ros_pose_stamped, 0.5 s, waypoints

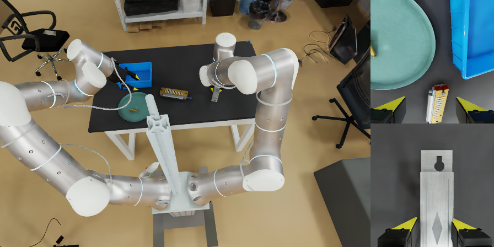R 590 -284 57, -1 0 -100, -34 -94 0, 38. L 595 210 161, 14 -51 -85, 94 -21 28, 57. Camera -173 -29 1036, 48 -3 -88, -9 -100 -2
right_pose: {position: {x: 0.5897, y: -0.2839, z: 0.0566}, orientation: {x: -0.985, y: 0.171, z: 0.004, w: 0.000}}
right_gripper: {position: 0.0378}
left_pose: {position: {x: 0.5945, y: 0.2103, z: 0.1606}, orientation: {x: 0.771, y: 0.575, z: -0.100, w: 0.256}}
left_gripper: {position: 0.0574}

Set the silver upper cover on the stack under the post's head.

right_pose: {position: {x: 0.5911, y: -0.2839, z: 0.0614}, orientation: {x: -0.986, y: 0.168, z: 0.002, w: 0.001}}
right_gripper: {position: 0.0000}
left_pose: {position: {x: 0.5940, y: 0.2122, z: 0.1592}, orientation: {x: 0.769, y: 0.577, z: -0.102, w: 0.255}}
left_gripper: {position: 0.0550}
